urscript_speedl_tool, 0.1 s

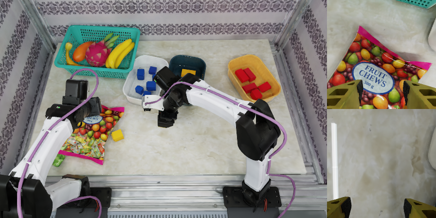R -18 838 445, -37 93 4, 2 -4 100, 53. L -289 798 470, -8 79 60, 99 -3 17, 43. Camera 953, -1 87 49, 100 1 0

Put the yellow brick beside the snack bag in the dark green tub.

speedl(in_tool([0.203, 0.049, 0.156, 0.18, 0.28, -0.68]), a=5) # right
rq_move(122) # right
speedl(in_tool([0.069, -0.189, 0.020, 0.15, 0.02, -0.24]), a=5) # left
rq_move(136) # left
